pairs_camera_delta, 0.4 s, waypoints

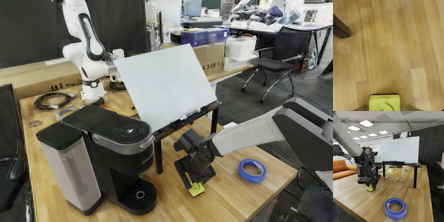R 109 278 730, -16 58 80, 89 -27 37, 70. Camera 634, -4 -86 -51

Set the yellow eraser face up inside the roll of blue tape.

position x=-1 y=+1 z=-1 rotation rx=-0.4 ry=-0.5 rz=+0.3 grip=-2
